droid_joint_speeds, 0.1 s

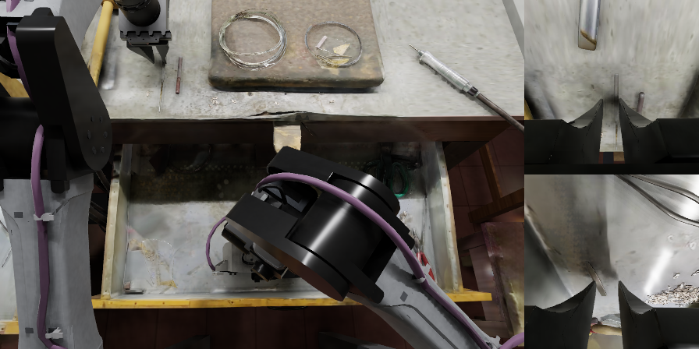R joints 52 154 60 4 7 -39, 202 -42 -245, 9 -7 -99, 100 1 9, 28. L joints -2 149 136 -58 0 -2, 543 213 19, 32 0 -95, 0 -100 0, 19. Camera 100 43 531, 37 -3 -93, -2 -100 2

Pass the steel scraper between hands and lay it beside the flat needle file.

[0.19, 0.00, -0.37, 0.43, 0.11, 0.04, 0.68, 0.00, 0.00, 0.00, 0.00, 0.00, 0.00, 0.77]
